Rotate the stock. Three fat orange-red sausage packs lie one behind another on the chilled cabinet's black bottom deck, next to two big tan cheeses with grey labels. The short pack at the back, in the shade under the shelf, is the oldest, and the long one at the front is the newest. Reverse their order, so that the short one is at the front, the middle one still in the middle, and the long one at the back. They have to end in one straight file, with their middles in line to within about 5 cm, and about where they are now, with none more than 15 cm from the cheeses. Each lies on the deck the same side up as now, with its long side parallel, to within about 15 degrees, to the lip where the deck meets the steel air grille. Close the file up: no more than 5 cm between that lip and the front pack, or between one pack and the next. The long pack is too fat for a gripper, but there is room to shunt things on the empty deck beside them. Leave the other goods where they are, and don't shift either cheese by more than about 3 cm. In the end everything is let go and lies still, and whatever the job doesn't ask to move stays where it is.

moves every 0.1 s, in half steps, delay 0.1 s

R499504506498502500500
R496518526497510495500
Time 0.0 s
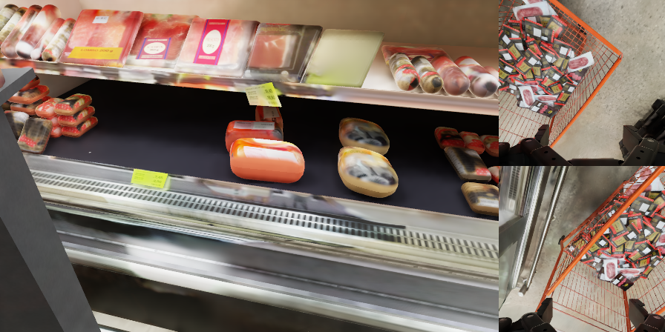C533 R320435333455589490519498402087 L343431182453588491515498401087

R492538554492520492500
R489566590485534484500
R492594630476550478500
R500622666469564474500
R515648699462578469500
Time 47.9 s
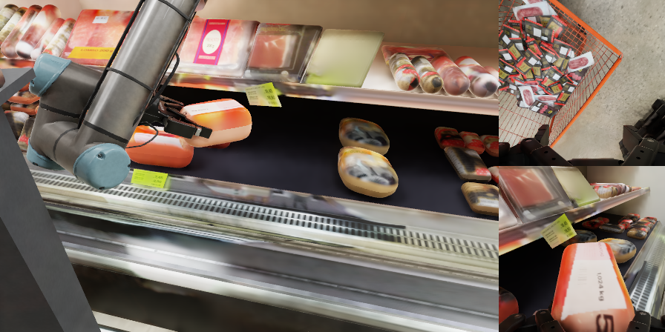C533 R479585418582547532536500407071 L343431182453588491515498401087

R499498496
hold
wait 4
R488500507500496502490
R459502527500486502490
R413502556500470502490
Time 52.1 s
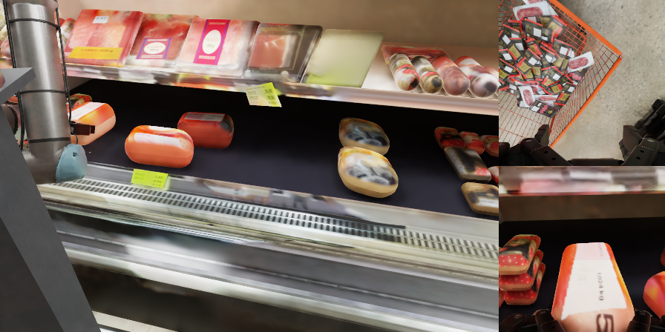C533 R387606459526548583595500470070 L343431182453588491515498401087

R496516542
R499506520
R500502510
R501500506
R499498504
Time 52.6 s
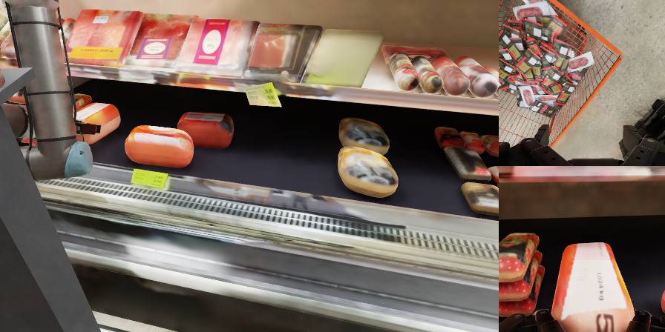C533 R386610466528549583595500469070 L343431182453588491515498401087

hold
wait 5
R500512498
R502524500
R501536502
R501536502
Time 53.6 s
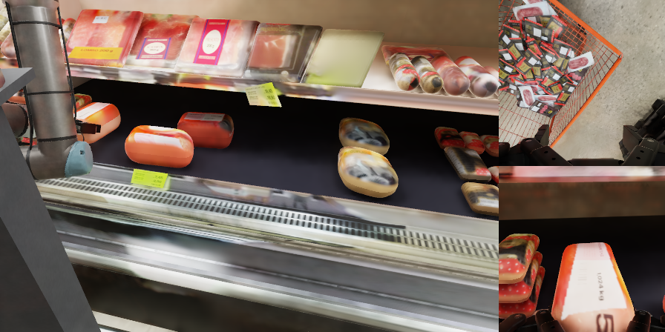C533 R386610467528549583595500468070 L343431182453588491515498401087

R503542503
R503544503
R503542503
R501536502
R501530502
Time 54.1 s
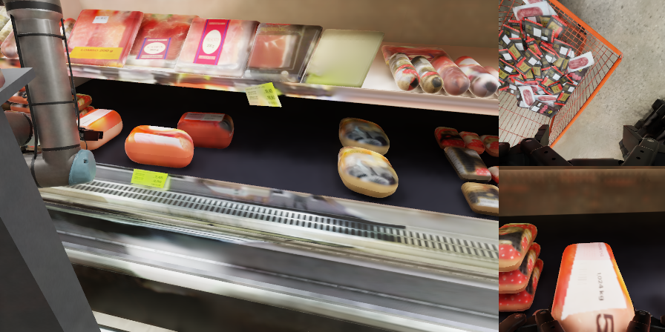C533 R386616467528548583595500468070 L343431182453588491515498401087

R502526500
R502524500
R502518500500500500518
R500514500500500500518
R500510498500500500518
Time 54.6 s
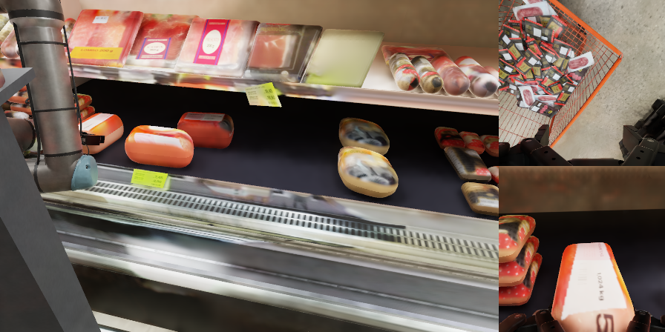C533 R387619468528548583595500468070 L343431182453588491515498401087

R500506498500500500518
R500506498500500500514
R500506498
R500504498
hold
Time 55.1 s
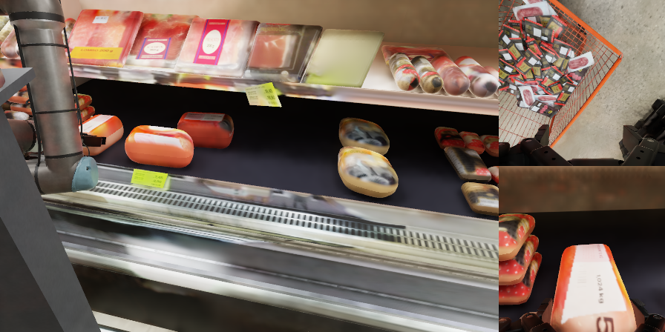C533 R387620468528548583595500468088 L343431182453588491515498401087

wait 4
R498494491
R494490480
R491484469
R488480462
R487476460
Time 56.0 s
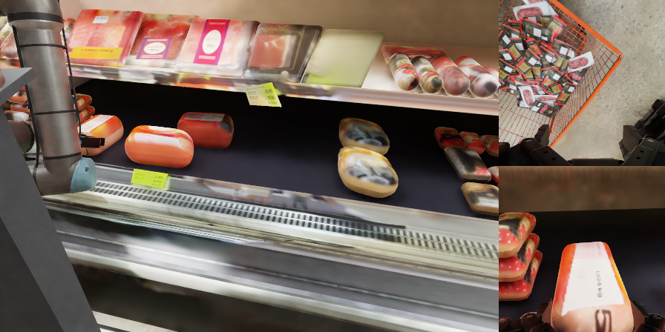C533 R386619466528548583595500468088 L343431182453588491515498401087

R491480469
R491480467
R491478467
R490476463
R491472461
